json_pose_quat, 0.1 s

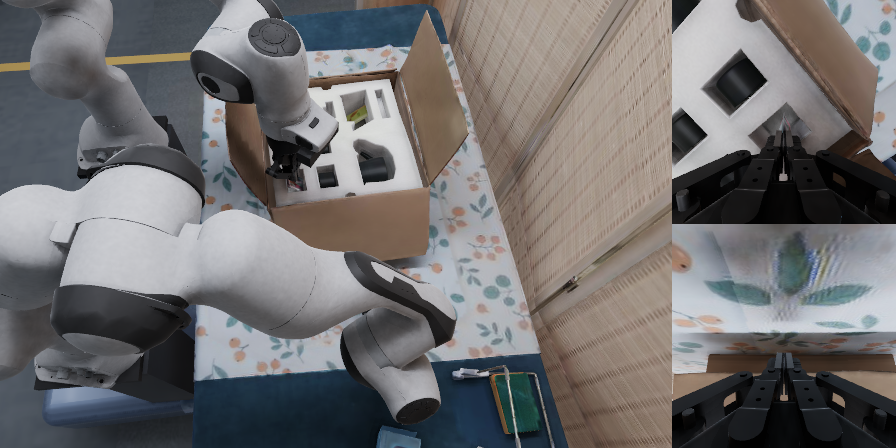R 548 -180 51, -6 83 -55, -100 -7 1, 1. L 396 8 200, -1 -1 -100, -59 -81 1, 2. Camera 440 -503 971, 4 45 -89, 100 -8 0
{"right": {"position": [0.548, -0.180, 0.051], "rotation": [0.320, -0.643, 0.603, 0.347], "gripper": 0.001}, "left": {"position": [0.396, 0.008, 0.200], "rotation": [0.007, 0.951, -0.308, -0.001], "gripper": 0.002}}

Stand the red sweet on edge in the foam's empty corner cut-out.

{"right": {"gripper": 0.000}, "left": {"position": [0.399, 0.010, 0.184], "rotation": [-0.002, 0.953, -0.304, 0.001], "gripper": 0.000}}
